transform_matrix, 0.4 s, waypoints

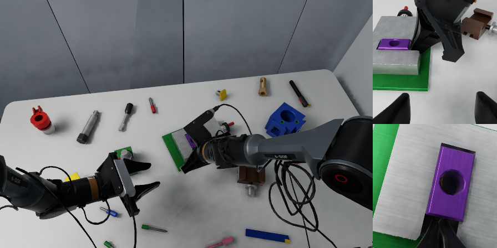R 355 -37 32, 47 14 -87, 49 -86 13, 0. L 269 104 103, 29 -86 -42, -95 -32 2, 52. Camera 10 48 710, 55 -8 -83, -14 -99 0
right matrix: 0.729 0.495 0.472 0.355 0.491 -0.860 0.143 -0.037 0.477 0.127 -0.870 0.032; gripper: 0.000
left matrix: 0.152 -0.946 0.286 0.269 -0.389 -0.324 -0.862 0.104 0.908 0.020 -0.418 0.103; gripper: 0.052

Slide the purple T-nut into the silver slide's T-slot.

right matrix: 0.723 0.502 0.475 0.363 0.495 -0.856 0.151 -0.034 0.482 0.126 -0.867 0.033
left matrix: 0.154 -0.946 0.286 0.269 -0.389 -0.324 -0.862 0.104 0.908 0.022 -0.418 0.104
